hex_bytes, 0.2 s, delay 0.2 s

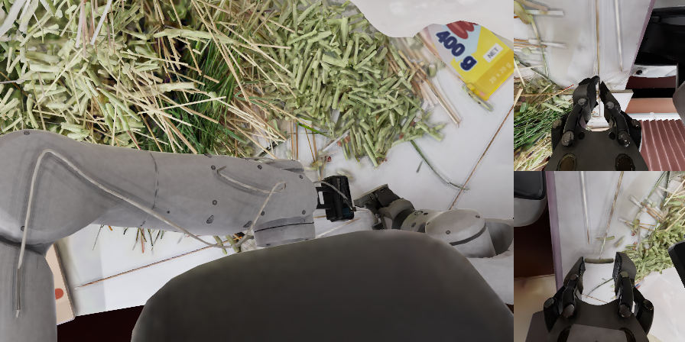R 191 986 99, -30 90 31, -38 -41 83, 52. L 26 984 76, -1 100 -2, 15 -2 -99, 1. Camera 1033, 0 99 17, 100 0 0

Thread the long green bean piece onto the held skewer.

841818812800800800A96800800800800800800FFF
